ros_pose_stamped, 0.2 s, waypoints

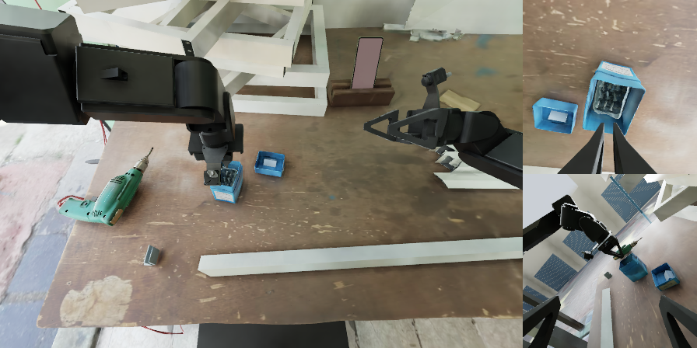R 523 -203 210, 1 100 -1, 70 -1 -71, 99. L 501 116 125, -1 0 -100, -2 100 0, 9. Base. Camera 217 25 560, 51 1 -86, 0 -100 -2
right_pose: {position: {x: 0.5233, y: -0.2033, z: 0.2104}, orientation: {x: -0.657, y: -0.267, z: -0.269, w: 0.651}}
right_gripper: {position: 0.0989}
left_pose: {position: {x: 0.5012, y: 0.1155, z: 0.1247}, orientation: {x: 0.012, y: -1.000, z: 0.000, w: 0.004}}
left_gripper: {position: 0.0085}
base: {forward: 0.0000, left: 0.0000, turn_left: 0.000}

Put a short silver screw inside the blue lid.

right_pose: {position: {x: 0.5233, y: -0.2034, z: 0.2103}, orientation: {x: -0.658, y: -0.267, z: -0.269, w: 0.651}}
right_gripper: {position: 0.0996}
left_pose: {position: {x: 0.5003, y: 0.1156, z: 0.1249}, orientation: {x: 0.012, y: -1.000, z: 0.000, w: 0.004}}
left_gripper: {position: 0.0095}
